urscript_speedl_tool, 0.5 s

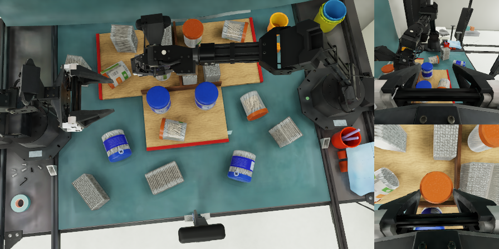R -89 835 364, -3 95 30, 99 0 13, 64. L -192 647 210, 99 8 8, 8 -4 -100, 66. Camera 930, -1 98 21, 100 1 0

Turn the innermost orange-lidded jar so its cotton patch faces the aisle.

speedl(in_tool([-0.003, 0.000, 0.000, 0.00, 0.00, 0.00]), a=5) # right
rq_move(0) # right
speedl(in_tool([0.000, 0.000, 0.000, 0.00, 0.00, 0.00]), a=5) # left
rq_move(2) # left
